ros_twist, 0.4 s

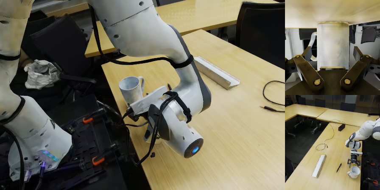R 370 36 59, -11 97 -20, -99 -11 0, 87. Camera 255 -492 556, 19 72 -66, 90 -40 -18

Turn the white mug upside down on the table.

twist: {linear: {x: -0.010, y: 0.072, z: -0.011}, angular: {x: 0.00, y: 0.00, z: 0.00}}
gripper: {position: 0.088}
